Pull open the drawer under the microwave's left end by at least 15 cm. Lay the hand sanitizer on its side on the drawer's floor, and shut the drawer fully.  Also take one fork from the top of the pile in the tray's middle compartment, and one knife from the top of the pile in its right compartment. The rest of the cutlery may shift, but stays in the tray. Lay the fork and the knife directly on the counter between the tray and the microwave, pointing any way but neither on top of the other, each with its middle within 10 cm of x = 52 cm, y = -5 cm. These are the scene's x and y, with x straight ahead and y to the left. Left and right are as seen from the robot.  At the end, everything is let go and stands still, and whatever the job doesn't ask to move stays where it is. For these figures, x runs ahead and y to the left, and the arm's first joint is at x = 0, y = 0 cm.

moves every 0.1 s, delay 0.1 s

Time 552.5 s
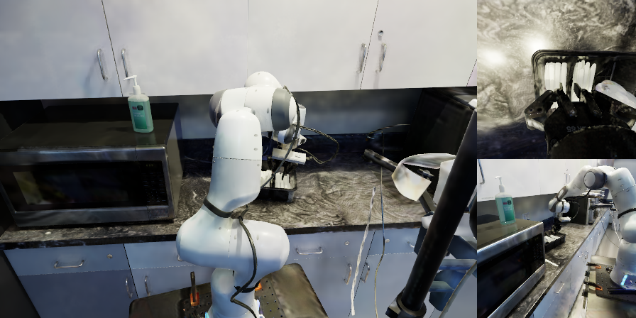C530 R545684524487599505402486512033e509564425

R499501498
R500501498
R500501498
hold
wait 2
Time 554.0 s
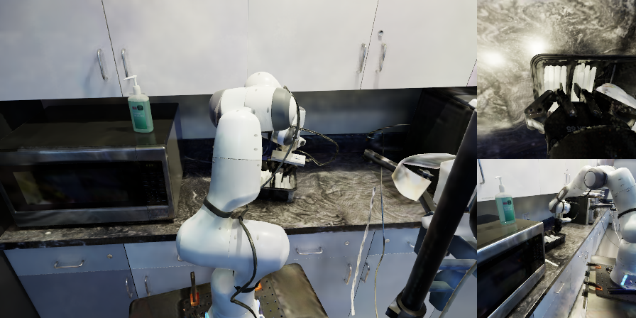C530 R545685522486599504402486513033e509564425

R503518507
R503516507
R503514507
R503511507
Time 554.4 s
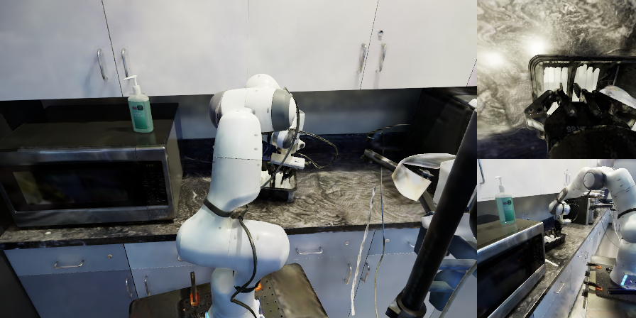C530 R544689522487599504402486513033e509564426

R503509507
R504508507
R504508507
R503507506
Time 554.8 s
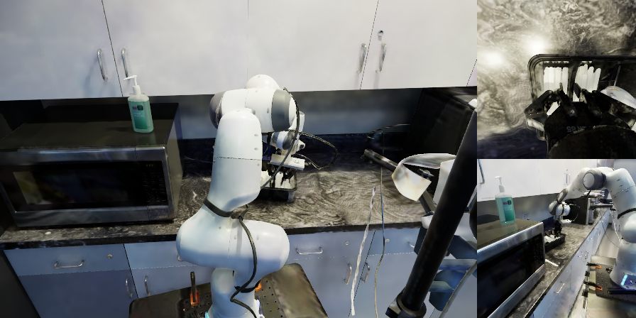C530 R545690523487599504402486512033e509565426

R502505505
R501502505
R501502505
R501502504
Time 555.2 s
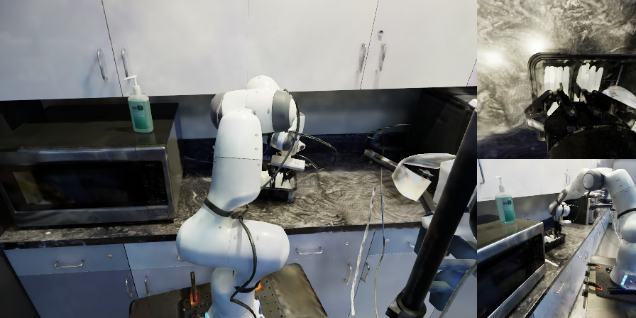C530 R545690523487599505402486512033e509566427

R501502502
R500502500
R500502499
R500502499
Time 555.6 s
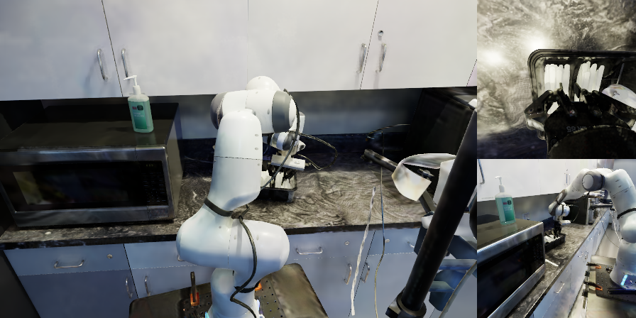C530 R545691524487599505402486512033e509566427

R500502499
R501503497
R501504496
R504504495
R506505494
R508505494
R509506493
R509505493
R509505494
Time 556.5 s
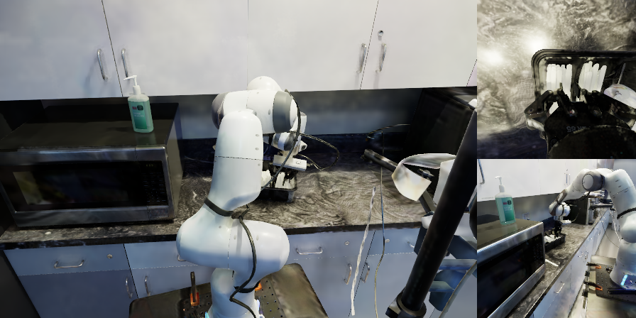C530 R547691524487599506402486512033e510566427

R506505494
R504505495
R501504496
R500504496
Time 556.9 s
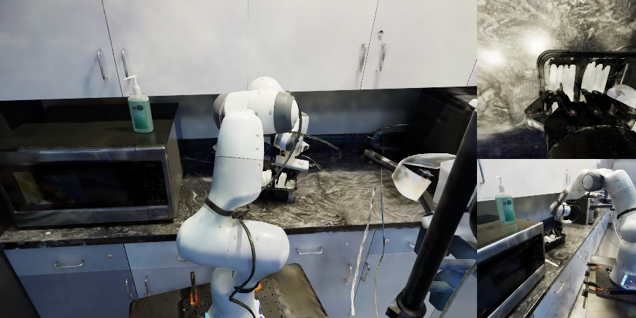C530 R549691524487599506402486512033e511567427

R500504496
R499504496
R499504496
R500504496
R500497498500500500500
R501489500
R499485500500500497500
R498481500499501494500
R494482498498501491488
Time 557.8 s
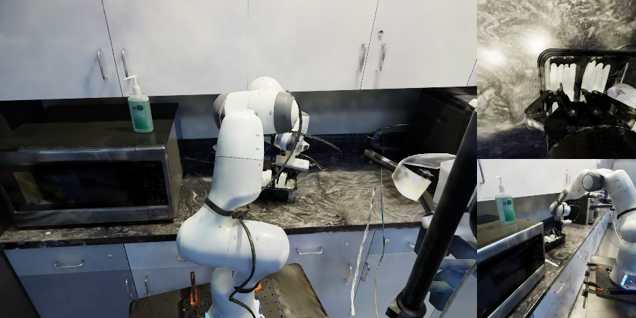C530 R549690525487599506402487512033e510567428

R492484496497501487488
R492489494497502488491
R493493492497502489500
R498494489498503492500
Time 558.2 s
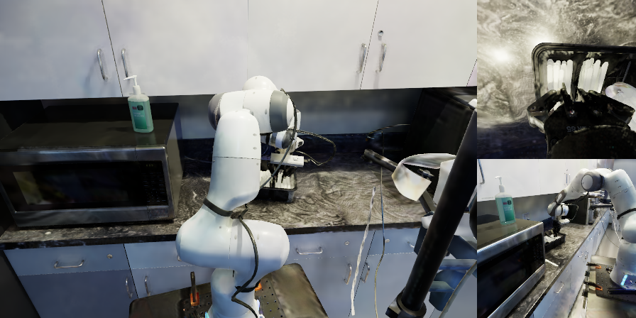C530 R547689527495600505401494511021e507566428

R502493488499503494500
R505492488499503495500
R505491488499503496500
R504490489499503496500
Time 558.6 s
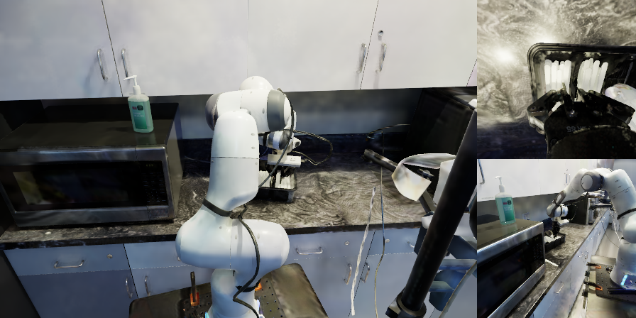C530 R546690526497600504401497511021e506566428

R502490490499502496500
R500490490499502497500
R498491492
R498493494
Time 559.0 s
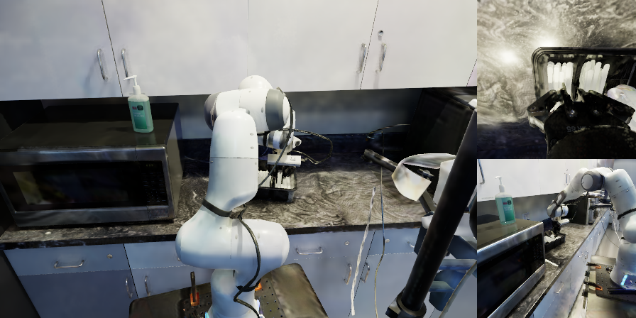C530 R547689525501600503401500513021e505565427

R499496496
R501500498
R501502500
R501503502
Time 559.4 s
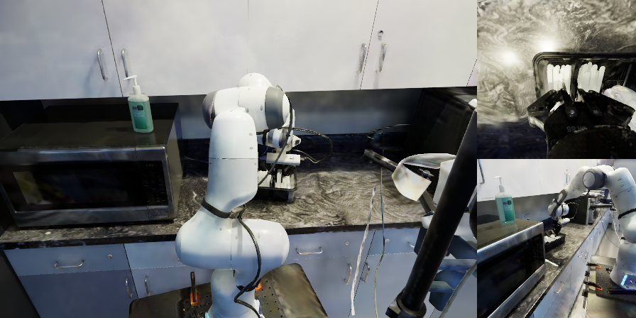C530 R546687523501600503401500514021e505563426

R501502503
R501502503
R501502503
R501502503
R501502503
R501502503
R501502503
R501502503
R500501503
R500501503
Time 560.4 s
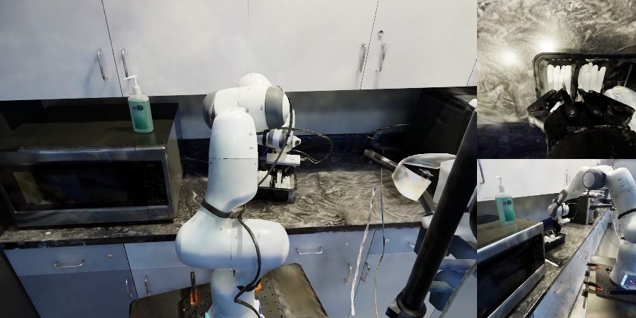C530 R547688523501600503401500514021e505564426

R500500503
hold
hold
hold
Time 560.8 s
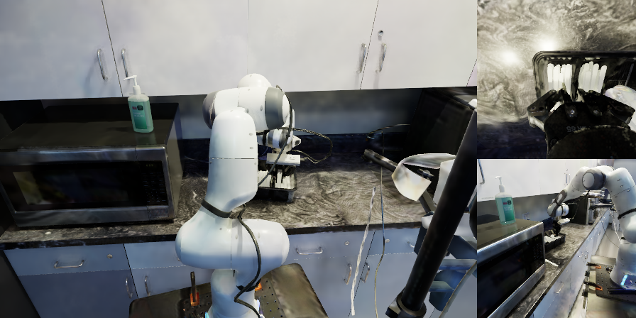C530 R547688524501600503401501514021e505564426

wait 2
R499503499
R500506499
R500507499
R500507499
R501505500
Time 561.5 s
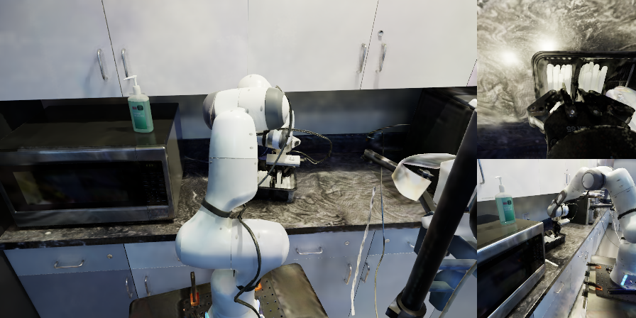C530 R546689524501600503401501513021e505565427

R501503501
R501501501
hold
hold
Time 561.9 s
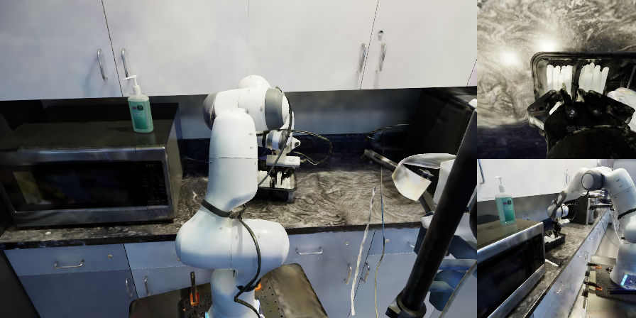C530 R546690523501600502401501513021e505565427

hold
hold
hold
hold
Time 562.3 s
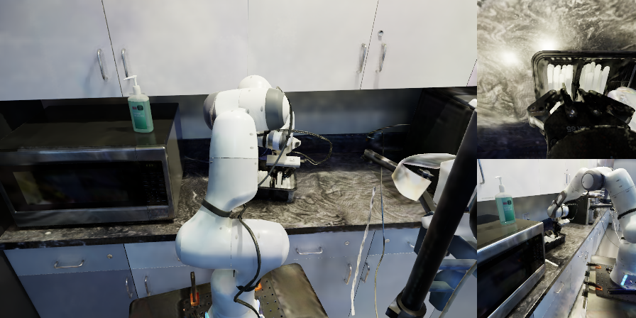C530 R547690524501600503401501514021e505565427

R499503500
R499505500
R499506500
R499507500
R499505500
